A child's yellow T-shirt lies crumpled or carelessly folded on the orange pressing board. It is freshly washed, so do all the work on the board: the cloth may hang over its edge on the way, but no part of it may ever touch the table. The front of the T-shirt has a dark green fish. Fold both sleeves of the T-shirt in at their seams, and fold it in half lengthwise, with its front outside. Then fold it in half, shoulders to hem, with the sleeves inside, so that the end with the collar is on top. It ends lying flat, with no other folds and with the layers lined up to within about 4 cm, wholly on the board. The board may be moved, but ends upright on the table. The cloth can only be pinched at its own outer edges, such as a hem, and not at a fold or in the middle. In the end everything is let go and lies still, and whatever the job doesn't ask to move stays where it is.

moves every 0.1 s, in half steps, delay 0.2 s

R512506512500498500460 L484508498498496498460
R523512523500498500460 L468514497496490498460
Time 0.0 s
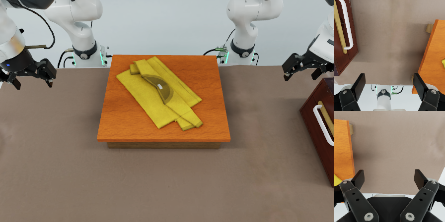C553 R402641376496599514401498489087e398580485 L602642386496599514400498492087e601581495

R543522543500496500460 L442526494494482496460
R556526562500494500467 L420536494492474494465
R562528572498494500483 L412540497490472494481
R564526578496494500493 L408540499488472494489
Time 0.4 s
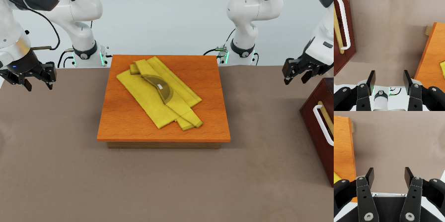C553 R406644379496599517401498487046e399579487 L596644384497599513401499486046e600581495

R563528582496494498500 L412540503488470494500
R561530584496494498500 L414536507488470492500
R544522563 L444522512490478494500
R546522561494498498500 L444522510488478492500
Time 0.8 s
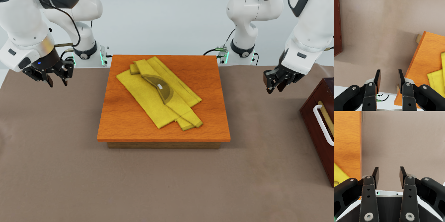C553 R415647387495598517402498482040e399578493 L584651382497600509403500474035e598581495

R550524564494498496500 L444522508488474490500
R560530570496498496500 L434528506486470490500
R546522557 L450522508488478490500
R548522562496498496500 L448524508488478490500
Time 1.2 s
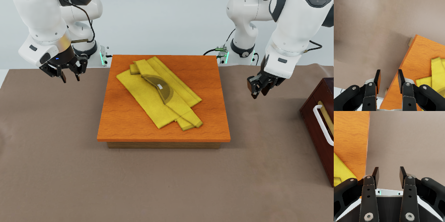C553 R422651395494598517402497479040e399577500 L573655382498600506407500463035e597581496

R550524564496498496500 L444526504488476490500
R560528570496496496500 L434530502488472488500
R546520555496498496500 L450524502490480490500
R548522560496498496500 L444528498490480490500
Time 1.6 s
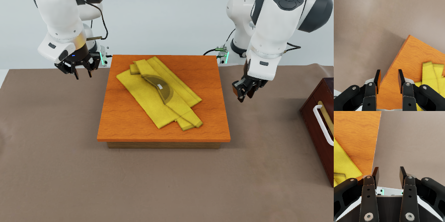C553 R430655403493598517403498476040e399576505 L563659382500600502412501452035e595581496

R550522562496498496500 L440532490488476490500
R558528570496498496500 L430538488486472490500
R544520555494500496500 L444532490490480492500
R546522557494498496500 L440534490490480492500
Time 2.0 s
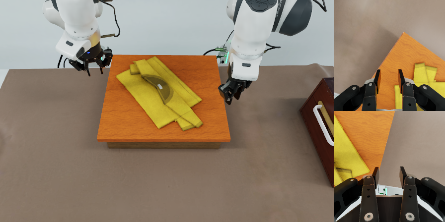C553 R438659411493598518404498473040e399576509 L554663382504600498418502443035e593581495

R548522562496498494500 L438534486490476492500
R556526570496498494500 L426536484486472490500
R542520555496498496500 L440526486490478492500
R544522555496498496500 L436526484490480494500
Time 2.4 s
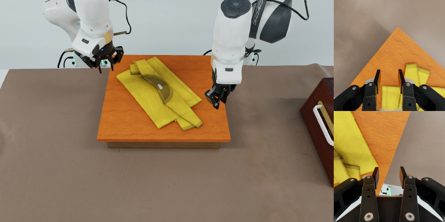C553 R445662418493598518405498470040e399576513 L544669382507600495425502434035e591583492

R548522560496498496500 L435524478490480494500
R558526566496498496500 L427528474488476494500
R542520553496500496500 L443520478490482494500
R544522555496498496500 L443524478492488496500
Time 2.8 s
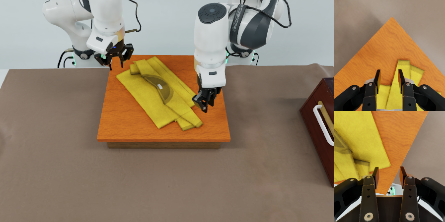C553 R453666426492598518406499467040e399576515 L535674382511599493432502426035e588584488

R544522555496498496500 L449524478494492496500
R546524557496498496500 L451524476494492496500
R539520547496500496500 L461518479494494498500
R531518541494502496500 L467512481494496498500
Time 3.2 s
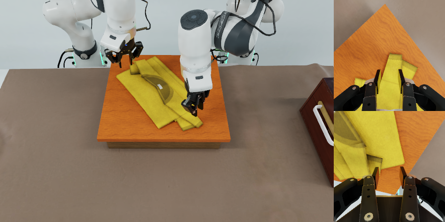C553 R460670434492598518407499464040e399576517 L527678381513599492437502423035e585587484

R525518535496504496500 L477508483494496498500
R521516531496504494500 L481502483494498498500
R519516529496504496500 L482500485494498498500
R517512525496504496500 L484500486494498498500
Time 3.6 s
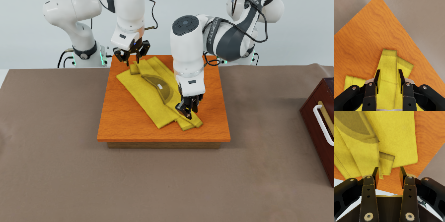C553 R465673439491598518407498462040e399576518 L523681380513599492438502422035e583589481

R513510522496504496500 L486500486494498498500
R513508518496504496500 L488500486
R513508518496504496500 L490498488
R513510518496504496500 L490498488
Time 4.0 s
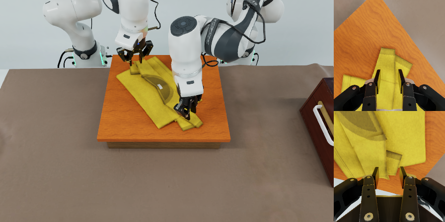C553 R468676442491598518407498462040e399577518 L522682380513599491438501422035e583589480

R513510516496504496500 L490496488
R510506512496504496500 L490496490
R506504510496504496500 L494498492
R504500508498504496500 L498500496
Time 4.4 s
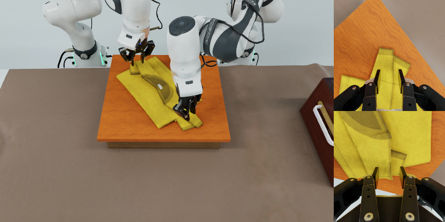C553 R469677444491598517407498462040e399577518 L521681379513599490438500421035e583589480

R504500506498504496500
R504500506498504496500
R504500506498504496500
R502498506496504496500
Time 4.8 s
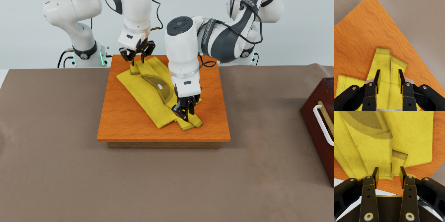C553 R470677444491598517407498462040e399577518 L520681378514598489438500421035e582590479

R498498504
R496496504
R496496502
hold
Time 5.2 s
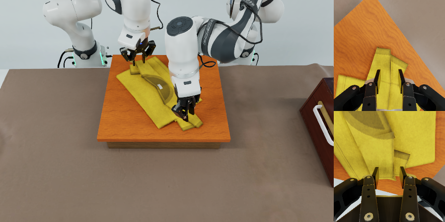C553 R470678444493598517407500464040e399577519 L520681378514598489438500421035e582590479

hold
hold
R502502498
hold
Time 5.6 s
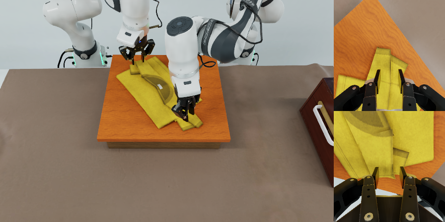C553 R470677445494599515407500464040e398577521 L520681378514598489438500421035e582590479

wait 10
R504508498 L502504502
R506514500 L504510504
R506514500 L504510504
R504518500 L504516504
R502520500 L504520502
R500520500 L504522502
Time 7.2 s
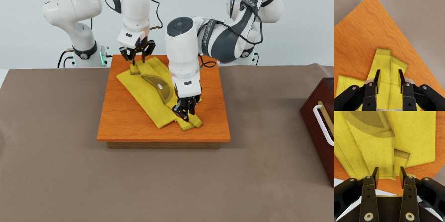C553 R470678445494599516407500464040e399577520 L521682378514598489439500421035e582590479

R500520500 L502524500
R500522500 L500526498
R500520500 L498524496
R500522500 L496526496
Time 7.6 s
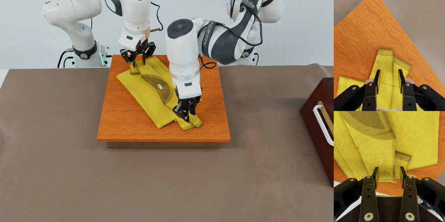C553 R470680445494599516407500464040e399577519 L521683379515598490439501421035e582590479

R500522500 L496528494
R500520500 L496528494
R500522500 L496530492
R498522502 L496532492
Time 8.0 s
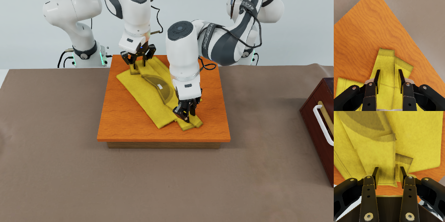C553 R471683445494599516407500464040e400577519 L521685380515598490438501421035e582590479

R498524502 L494530492
R498530502 L494532492
R500500500 L500500500500500500500
hold
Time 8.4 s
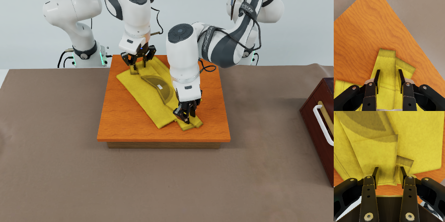C553 R471684444494599515407500464040e400577518 L522687380515598490438501421035e582590479

hold
hold
L500506500
L498512498
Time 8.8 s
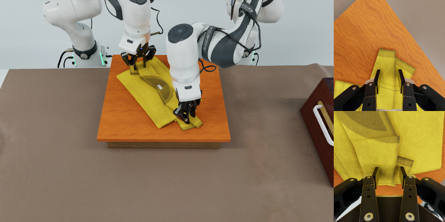C553 R471684444494599515407500464040e400577518 L522687380515598490438501421035e582590479

L498518498
L498524498
L498524496
L496530496
L496536496
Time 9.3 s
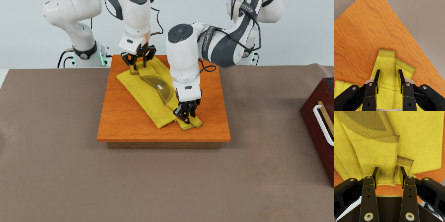C553 R471684444494599515407500464040e400577518 L522687380515598490438501421035e582590479

L494538496
L494542494
L494548494
L492550494
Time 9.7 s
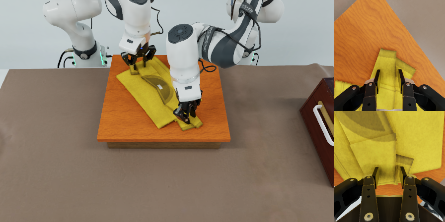C553 R471684444494599516407500464040e400577518 L522687380515598490438501421035e582590479

L500500500
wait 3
R498500500498500500460 L496500498500500500464
R496500504498500500460 L490500494500500500464
R496500504498500500460 L490500494500500500465
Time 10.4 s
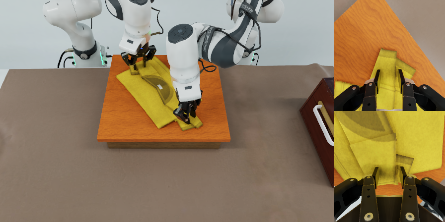C553 R471684445494599516407500464040e400577518 L522687379515598490438501422035e582590479

R492504504500500500474 L492506498502500500481
R492506506500500500486 L494506498502500500488
R492506506498500500487 L494506498502500500488
R492506506498500500487 L494506498502500500488
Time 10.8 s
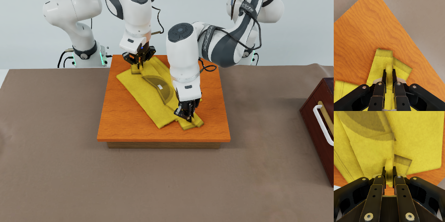C553 R471683444494599516407500464013e400577518 L522686379515598489438501421012e582590479

R492506504498500500487 L492506498
R492506504 L492506498
R492504504 L492506498
R494504504 L492504498
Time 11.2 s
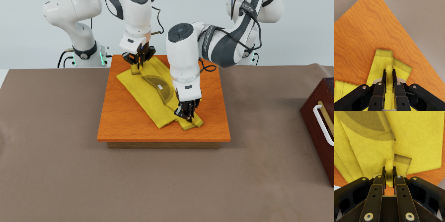C553 R471683444494599516407500464012e400577518 L522687379515598489438501421012e582590479

R494504504 L494504498
R494504504 L494504498
R494504504 L494504498
R494504504 L494502498
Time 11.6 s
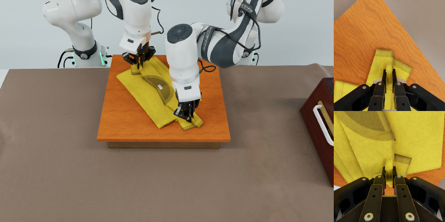C553 R471683444494599516407500464012e400577518 L522687379515598490438502421012e582590478

R494504504 L494502498
R494504504 L496502500
R494504504 L496502500
R494488504 L498484502
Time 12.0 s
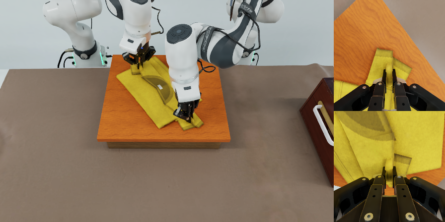C553 R471683445494599516407500464012e400577518 L521687379515598490438502421012e582590478

R494470504498496498490 L498466502502502502490
R494432504496492498490 L500426506504506506490
R496394506492488498490 L506392510508508508490
R496368506486476494490 L513372516514516514490
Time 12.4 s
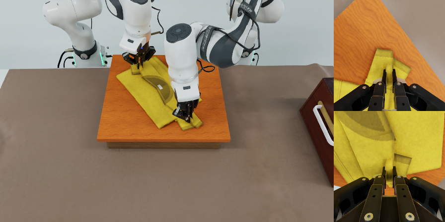C553 R471683445493598516407500464012e400577519 L520686378514598490438501422012e582590478

R496354506480466489490 L523364525517522519490
R494360510476460485490 L531374529519528521490
R490370514473456483490 L535386531521530523490
R488394514476460485490 L531412531519526519490
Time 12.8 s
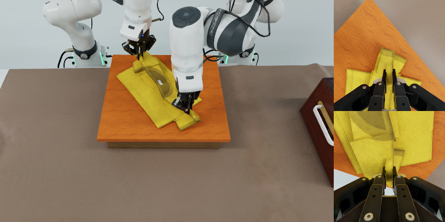C553 R472669445494599512410500456012e397577524 L519671378507600495433501426012e583589479

R486414514480466489490 L523432529515522516490
R486442510486478494490 L515456524510516510490
R486464506492486496490 L509472522506510506490
R486476502494490496490 L507480520504506504490
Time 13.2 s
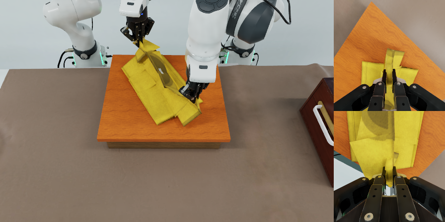C553 R473655447499600501419500441012e391579532 L523659380498600504424501435012e586588481

R486482500496492498490 L507484520504504504490
R486482502496492498490 L509484518504504504490
R488482502496492498490 L511484516
R490482504496494498490 L514484512
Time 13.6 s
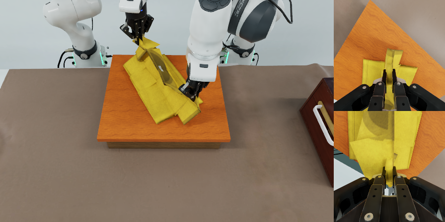C553 R472655447500600500420500440012e390580534 L522658381497600505424501436012e586588481

R490484504 L512486510
R492490506 L508490508
R496496504 L504496508
L502504506
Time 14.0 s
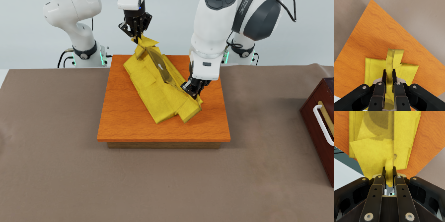C553 R471652447501600499422500438012e389580535 L523656382495600506423501437012e587588481

R500506498 L500508504
R502506498 L502508502
R502504496 L502506500
R504502496
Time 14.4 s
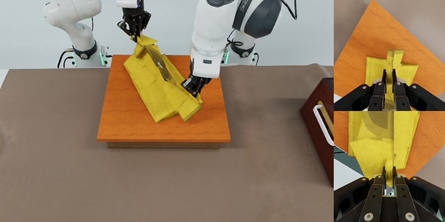C553 R470652448501600498422499438012e388581536 L524656383496600507422501437012e587587482

R504500496
R504500496
R504500496
R504500496
R504500496
R504500496
R504500496
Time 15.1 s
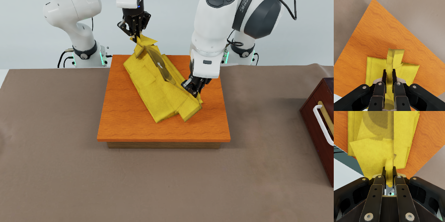C553 R470652448500600498422499438012e388581536 L524656383496600507422501437012e587587482

R504500496
R504500496
R504500496
R502486486500496500490 L502484498500498498490
R499470476502494500490 L504470494500494498490
R493436454502488500490 L512436484500488500490
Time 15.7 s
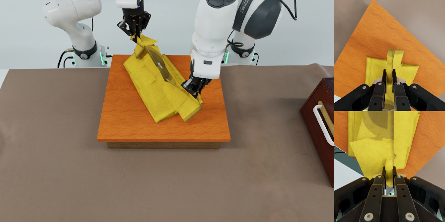C553 R471652447501600498422499438012e388581536 L524656383496600506423501437012e587587482

R486408436502482500490 L519404477500480500490
R482386423504478500490 L525380473498474502490
R483374415506476502490 L525368469496470506490
R485372413506476502490 L523366467490466512490
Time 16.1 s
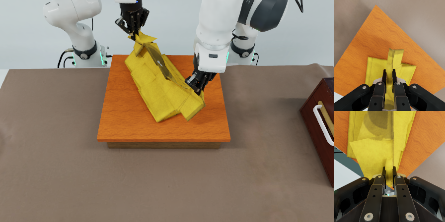C553 R469644441502600496426499433012e389580533 L526648381495600504425499434012e588587483

R487372414506474504490 L523370467485464518490
R489374414504474506490 L525372469483462519490
R489372414500476506490 L527374471479462519490
R491372412496476510490 L525376469477462521490
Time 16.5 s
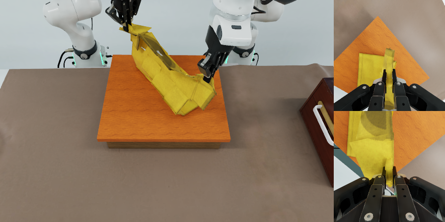C553 R466625428502600496435498424012e392578524 L530629375488599495436489424012e589586484

R489372412492476510490 L523378467475462521490
R489382406486476514490 L521390469479460517490
R491392400480476515490 L519402467482458515490
R493412402478476515490 L513422468486460512490
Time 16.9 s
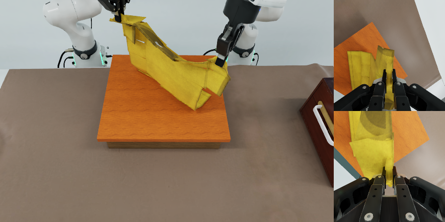C553 R463605413498599490446490417012e399576511 L535608371480595477454471416012e592583490

R497426408478478515490 L511438468490464508490
R498440422478480515490 L511450468492468506490
R500442424476480513490 L515454466490468502490
R502442422474480511490 L519454463486466500490
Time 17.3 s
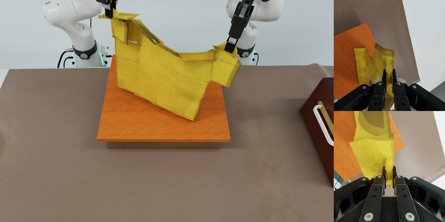C553 R461595399493597478455477414012e403577503 L537598369478592469469463412012e592582493

R502444426474480509490 L519454465486466500490
R500444424472482507490 L517452467484464500490
R498442420470480507490 L515450468482464499490
R496444422472482507490 L515452470480464499490
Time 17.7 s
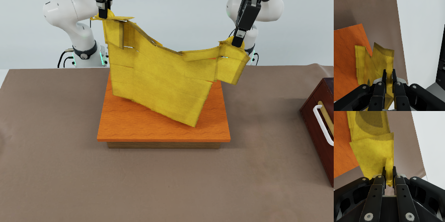C553 R460588387489593464465463414012e405577499 L539591365480590460482457411012e592582493

R496448420472482507490 L513454470478466499490
R497450416472482505490 L513456468478464499490
R499454418474482505490 L513464468478466499490
R498460422476484503490 L511472468480468499490
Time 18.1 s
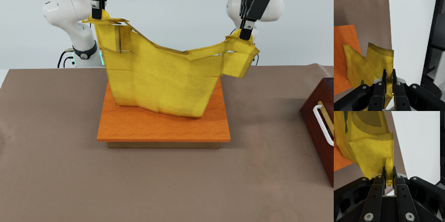C553 R460580373490585448475447419012e406578496 L541583361486584448498447415012e592582494

R500466432478488503490 L509480470480472499490
R502470442482490501490 L507486472482476497490
R501474452484492502490 L507492476484478498490
R501476462488492502490 L507494482488482498490
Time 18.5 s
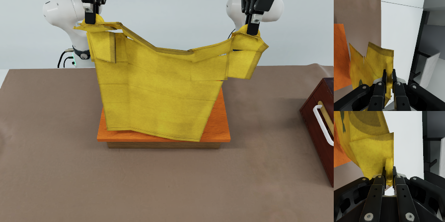C553 R460576362493578438481438424012e406578494 L542578357491578439509439421012e592582495

R501478472490494502490 L504496486490484496490
R501480478492496500490 L504496488492486496490
R503480480492496500490 L504496488492486496490
R503480480492496500490 L502496488492486498490
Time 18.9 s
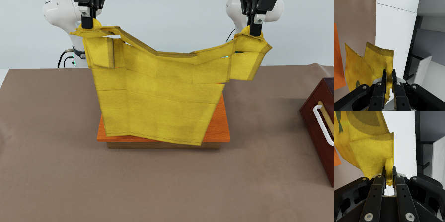C553 R460575357494575434484435426012e406578493 L543577355494576435512436424012e592581495

R503480478492496500490 L502496488492486498490
R501480478492496500490 L502496488492488498490
R501482480492496500490 L502498488492488496490
R500484486494498500490 L502498490494490496490
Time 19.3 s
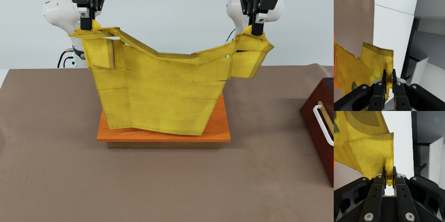C553 R460574355495573432485432428012e406579492 L543576354495574433515434426012e592581495

R500484492 L502500494496490496490
R502486496 L500500494496492496490
R502486498 L500500494496492496490
R502486498 L500500494496492496490
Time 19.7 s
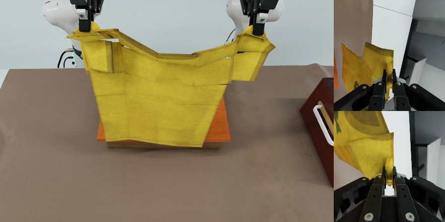C553 R460574353496572431485431429012e406579492 L543576353496573432516433427012e592581495

R502488498 L498502496498494498490
R502492498 L498502496
R502496498 L500502496
L502502494
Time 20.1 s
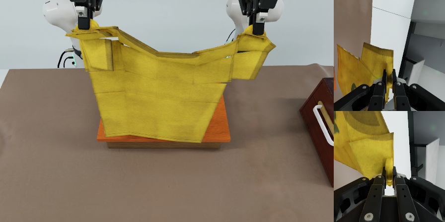C553 R460572353496571430485430430012e407579491 L543576353499572431517432429012e591581496

L502502496
L500502496
L500502496
L500502496
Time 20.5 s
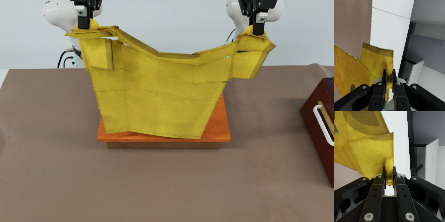C553 R460572352496571430485430430012e407579491 L543576353500572431517432429012e591581495

hold
hold
hold
L502496498
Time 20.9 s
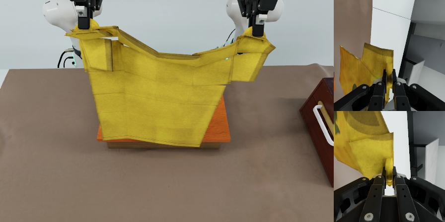C553 R460572352496571430485430430012e407579491 L543576353500572431517432429012e591582495

L502496498
L502496498
hold
hold
